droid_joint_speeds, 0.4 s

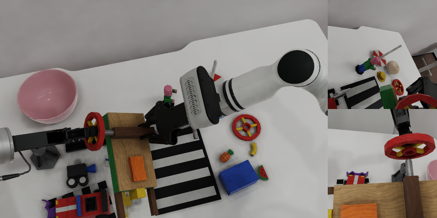R joints 41 110 -101 -62 79 63 -78, 394 34 163, 14 76 -64, 99 -5 16, 18. L joints -30 -95 75 51 -93 -90 32, 389 143 232, 17 -85 -49, -41 -51 76, 23. Camera 111 68 804, 45 -11 -89, -25 -97 0

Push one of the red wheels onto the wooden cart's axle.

[0.00, 0.00, 0.00, 0.00, 0.00, 0.00, 0.00, 1.00, 0.01, -0.06, 0.03, 0.04, 0.04, 0.06, -0.04, 0.69]
